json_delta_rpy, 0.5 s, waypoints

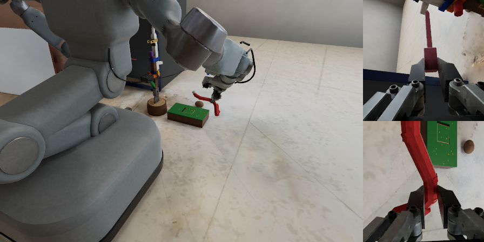R 238 -408 258, 43 36 -83, 88 4 48, 16. L 384 196 344, 65 -71 -27, -42 -4 -91, 15. Camera -670 -640 755, 76 33 -56, 40 -92 0

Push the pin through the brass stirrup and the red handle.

{"right": {"position": {"x": 12.0, "y": 58.1, "z": 32.9}, "rotation": {"roll": 4.6, "pitch": -5.3, "yaw": 3.9}, "grip": 0.00}, "left": {"position": {"x": 13.8, "y": -22.9, "z": 47.4}, "rotation": {"roll": 1.4, "pitch": -10.2, "yaw": -3.3}, "grip": 0.00}}
